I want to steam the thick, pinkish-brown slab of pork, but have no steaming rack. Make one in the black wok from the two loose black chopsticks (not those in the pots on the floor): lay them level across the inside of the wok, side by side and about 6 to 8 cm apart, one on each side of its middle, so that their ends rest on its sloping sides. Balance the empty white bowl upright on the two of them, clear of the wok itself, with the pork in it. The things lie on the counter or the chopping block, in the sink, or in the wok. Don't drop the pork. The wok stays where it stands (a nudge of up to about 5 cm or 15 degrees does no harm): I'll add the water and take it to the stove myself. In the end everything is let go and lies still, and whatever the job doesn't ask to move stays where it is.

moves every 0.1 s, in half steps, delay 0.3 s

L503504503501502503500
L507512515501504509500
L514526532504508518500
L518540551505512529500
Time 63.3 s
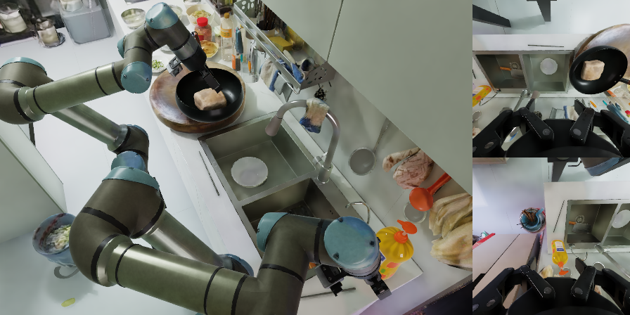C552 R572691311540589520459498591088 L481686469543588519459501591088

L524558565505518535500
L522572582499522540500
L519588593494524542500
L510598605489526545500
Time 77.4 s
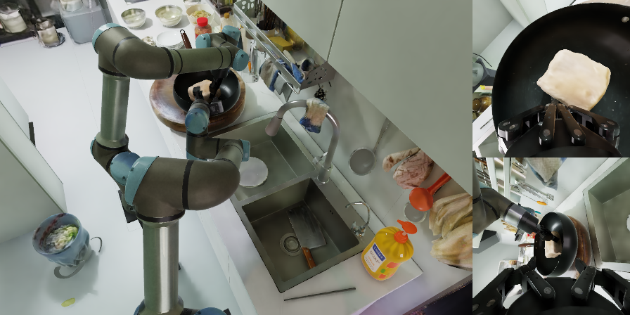C552 R463734499497551586523584451087 L469758535471594483528526592000

hold
hold
hold
hold
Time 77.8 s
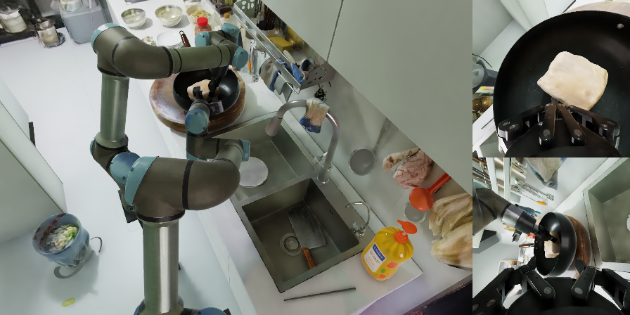C552 R463734499497551586523584451087 L468757535471594483528525592000

hold
L499496504
L495490507
L491482514
L488478515
L491482514
L490484511
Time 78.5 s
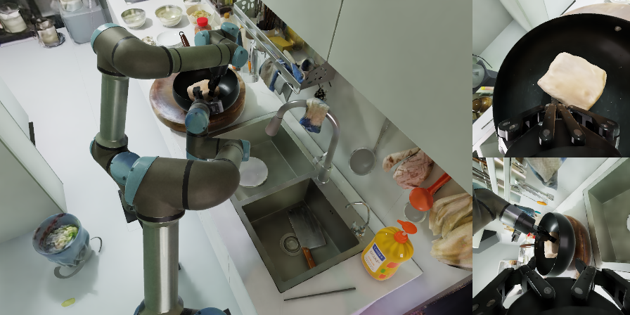C552 R463734499497551586523584451087 L468756536471594483528525593000

L488482515
L488482517
L487482519
L487484519
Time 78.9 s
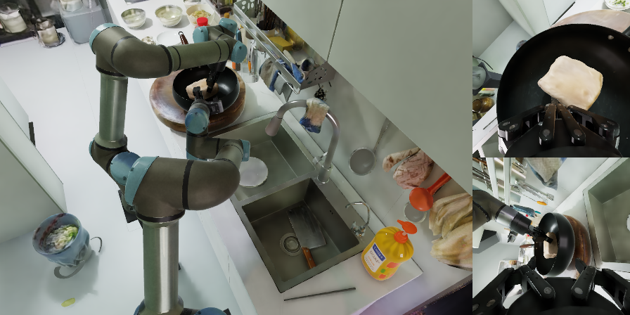C552 R463734499497551586523584451087 L465752539471594483528525593000

L488484517
L488486517
L486488516
L489492513
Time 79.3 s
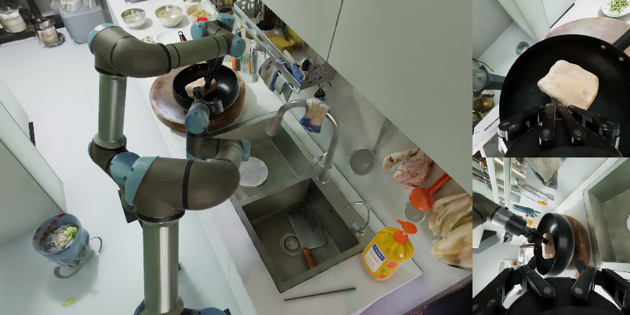C552 R463734499497551586523584451087 L463749542471594483528525593000

L496498505
hold
hold
R497498509497498497500
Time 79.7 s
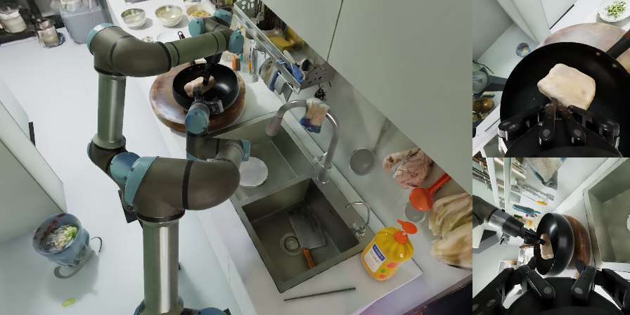C552 R463734499497551586523584451087 L461747545471594483528525593000

R493494521496498494500
R490492530494496492500
R487498531494496494500
R487498531492496493500
R487496531494498492500
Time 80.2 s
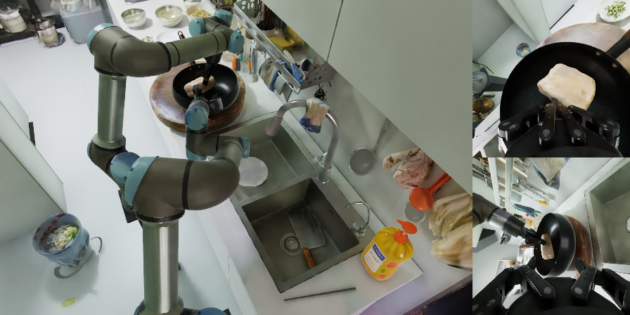C552 R462733501498552585525583450087 L461747545471594483528525593000

R488496530494498492500
R488498530494498492500
R488498530492496493500
R487498531494496494500
